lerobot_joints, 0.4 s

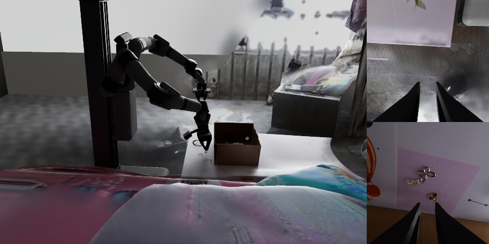R joints -57 29 -74 -86 -63 -42 -52, 427 -54 30, 15 0 -99, -22 97 -3, 20. L joints -70 75 -75 -116 2 32 -65, 382 280 171, 0 0 -100, -100 -2 0, 20. Camera 485 -1816 819, -10 93 -34, 99 10 0
{"right_j1.pos": -56.6, "right_j2.pos": 29.4, "right_j3.pos": -74.2, "right_j4.pos": -86.4, "right_j5.pos": -63.1, "right_j6.pos": -41.8, "right_j7.pos": -52.1, "right_grip.pos": 22, "left_j1.pos": -69.9, "left_j2.pos": 74.5, "left_j3.pos": -75.3, "left_j4.pos": -116.0, "left_j5.pos": 2.4, "left_j6.pos": 31.7, "left_j7.pos": -64.9, "left_grip.pos": 23}

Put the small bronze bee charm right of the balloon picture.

{"right_j1.pos": -56.0, "right_j2.pos": 29.0, "right_j3.pos": -74.0, "right_j4.pos": -85.8, "right_j5.pos": -63.6, "right_j6.pos": -41.9, "right_j7.pos": -51.4, "right_grip.pos": 23, "left_j1.pos": -69.9, "left_j2.pos": 74.5, "left_j3.pos": -75.3, "left_j4.pos": -116.0, "left_j5.pos": 2.4, "left_j6.pos": 31.7, "left_j7.pos": -64.9, "left_grip.pos": 23}
